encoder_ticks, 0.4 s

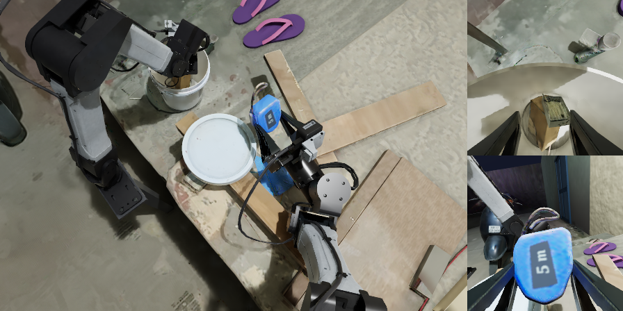R joints 40 129 69 67 -45 13, 351 133 168, 9 99 9, 99 -8 -14, 58. L joints 19 113 47 4 -26 -29, 339 499 -34, 26 55 -79, 83 -55 -11, 53. Camera 141 2 744, 18 21 -96, 78 -62 1
2498,3511,2834,2806,1535,2199,58,2259,3329,2578,2094,1755,1713,53

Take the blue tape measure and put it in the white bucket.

2498,3511,2834,2806,1535,2199,17,2213,3107,2664,1788,1819,1716,54
